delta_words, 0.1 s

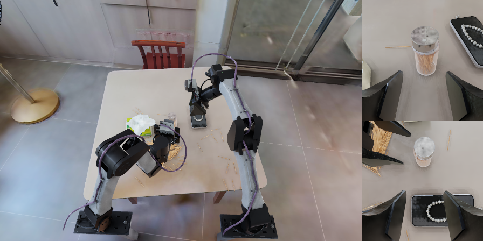R 52 739 575, -81 59 -6, -5 3 100, 57. L -50 814 516, 16 7 98, 99 1 -17, 64. Camera 869, 0 82 57, 100 -1 0

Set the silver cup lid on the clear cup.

R open 1 L right 1 up 2 near 1 tipaway 0 close 1
